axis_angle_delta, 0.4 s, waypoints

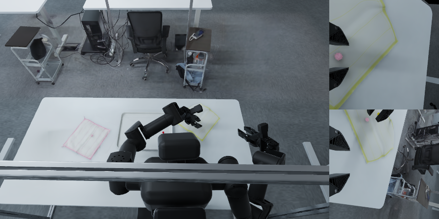R 376 -440 168, 76 32 -56, 38 -92 0, 41. L 484 -191 48, 10 -64 -76, -99 -15 0, 41. Camera -194 29 1246, 55 2 -83, 2 -100 -1

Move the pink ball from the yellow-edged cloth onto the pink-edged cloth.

right position: 0.0 0.0 0.0; gripper: 4.2
left position: 0.1 -0.2 -2.7; rotation: -0.33 -0.55 0.77 0.4; gripper: 2.6
